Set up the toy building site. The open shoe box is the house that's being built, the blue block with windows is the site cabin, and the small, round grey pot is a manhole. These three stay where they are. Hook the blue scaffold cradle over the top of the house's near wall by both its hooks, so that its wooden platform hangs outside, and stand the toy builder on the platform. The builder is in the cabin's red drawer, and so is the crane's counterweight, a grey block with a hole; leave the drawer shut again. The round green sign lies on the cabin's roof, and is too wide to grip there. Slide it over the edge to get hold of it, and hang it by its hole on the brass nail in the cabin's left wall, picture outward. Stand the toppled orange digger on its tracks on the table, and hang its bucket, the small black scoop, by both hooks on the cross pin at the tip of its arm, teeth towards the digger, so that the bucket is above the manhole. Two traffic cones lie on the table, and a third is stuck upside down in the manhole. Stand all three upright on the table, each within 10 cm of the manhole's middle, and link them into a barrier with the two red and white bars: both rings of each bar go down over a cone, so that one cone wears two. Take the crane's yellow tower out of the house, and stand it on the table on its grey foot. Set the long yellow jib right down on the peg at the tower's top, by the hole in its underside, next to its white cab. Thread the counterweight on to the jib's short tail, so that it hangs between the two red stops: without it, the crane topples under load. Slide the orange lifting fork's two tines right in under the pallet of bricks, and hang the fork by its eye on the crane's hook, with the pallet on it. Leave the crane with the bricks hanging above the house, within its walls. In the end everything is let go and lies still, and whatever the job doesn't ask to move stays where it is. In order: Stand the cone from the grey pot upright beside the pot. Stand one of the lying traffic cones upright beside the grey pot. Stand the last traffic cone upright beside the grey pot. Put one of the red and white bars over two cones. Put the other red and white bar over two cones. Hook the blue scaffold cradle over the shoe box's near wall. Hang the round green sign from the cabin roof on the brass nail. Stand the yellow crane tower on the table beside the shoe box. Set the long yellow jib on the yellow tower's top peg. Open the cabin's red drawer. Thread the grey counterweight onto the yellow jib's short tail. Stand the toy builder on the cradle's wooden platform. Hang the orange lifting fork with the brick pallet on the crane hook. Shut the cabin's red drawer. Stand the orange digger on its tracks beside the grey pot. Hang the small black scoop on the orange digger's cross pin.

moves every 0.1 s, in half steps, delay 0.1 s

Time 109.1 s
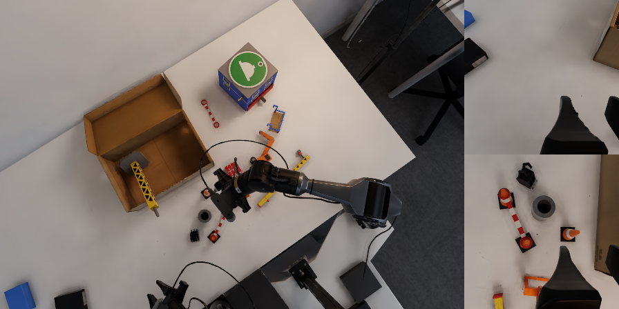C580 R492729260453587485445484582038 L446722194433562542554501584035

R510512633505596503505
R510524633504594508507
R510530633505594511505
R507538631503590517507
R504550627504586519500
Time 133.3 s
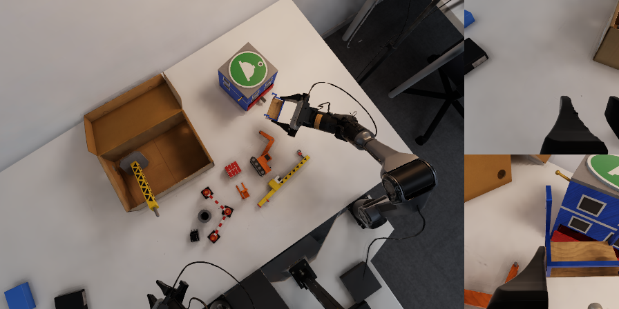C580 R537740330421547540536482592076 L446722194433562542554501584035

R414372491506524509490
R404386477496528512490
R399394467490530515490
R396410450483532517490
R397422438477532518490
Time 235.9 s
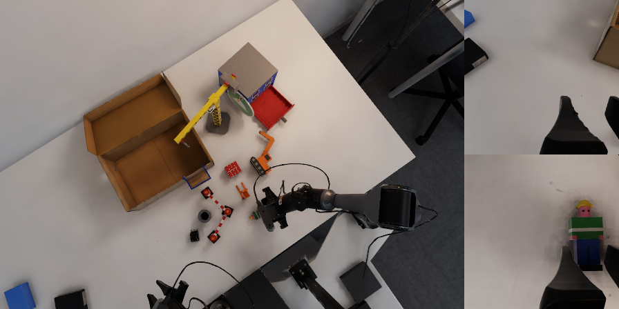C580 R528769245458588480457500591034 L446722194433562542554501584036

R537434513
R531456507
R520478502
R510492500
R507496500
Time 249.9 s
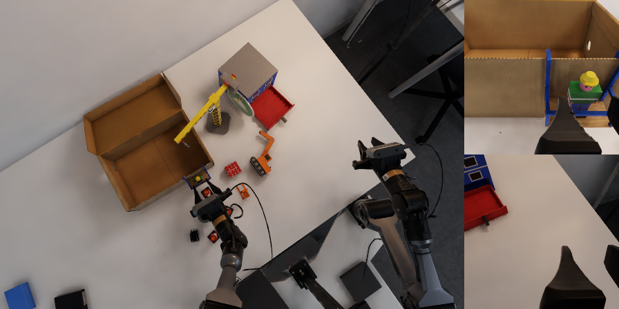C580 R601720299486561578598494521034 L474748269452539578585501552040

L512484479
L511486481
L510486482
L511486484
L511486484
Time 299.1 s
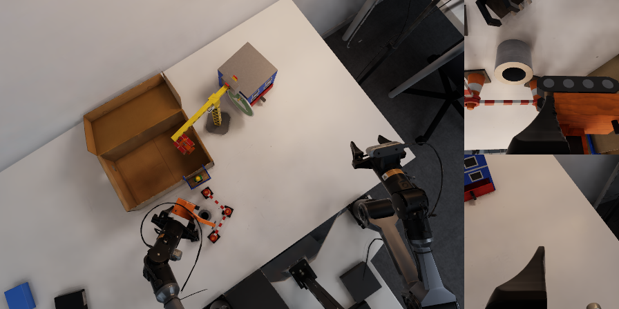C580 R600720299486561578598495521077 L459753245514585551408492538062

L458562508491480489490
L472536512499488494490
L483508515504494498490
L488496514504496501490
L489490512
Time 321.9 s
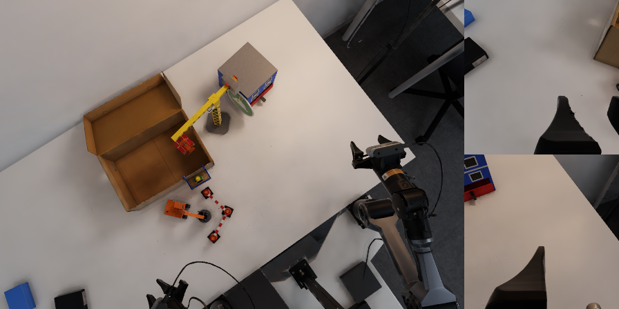C580 R600720299486561578598495521077 L445722194434563541554502584040

done
